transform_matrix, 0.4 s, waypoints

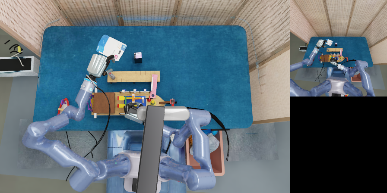R 332 82 232, 86 7 -51, -8 100 -1, 11, tips -31 88 127, -29 123 128, -28 83 92, -42 84 79, -72 98 93. L 501 197 331, 19 -65 -74, 87 -23 43, 31, tips 17 79 124, 15 134 127, 15 85 84, 29 85 71, 58 99 87. Camera 167 9 1422, 17 1 -99, 6 -100 0
right matrix: -0.503 -0.079 0.860 0.332 -0.046 0.997 0.065 0.082 -0.863 -0.007 -0.505 0.232; gripper: 0.011; thumb: -0.031 0.088 0.127; index: -0.029 0.123 0.128; middle: -0.028 0.083 0.092; ring: -0.042 0.084 0.079; little: -0.072 0.098 0.093
left matrix: 0.449 0.873 0.187 0.501 0.726 -0.235 -0.647 0.197 -0.521 0.427 -0.739 0.331; gripper: 0.031; thumb: 0.017 0.079 0.124; index: 0.015 0.134 0.127; middle: 0.015 0.085 0.084; ring: 0.029 0.085 0.071; little: 0.058 0.099 0.087

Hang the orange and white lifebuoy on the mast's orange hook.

right matrix: -0.512 -0.078 0.855 0.334 -0.046 0.997 0.064 0.072 -0.858 -0.007 -0.514 0.226; gripper: 0.000; thumb: -0.032 0.088 0.127; little: -0.072 0.097 0.093
left matrix: 0.451 0.873 0.187 0.501 0.725 -0.237 -0.647 0.197 -0.520 0.427 -0.739 0.331; gripper: 0.034; thumb: 0.017 0.080 0.124; index: 0.014 0.133 0.126
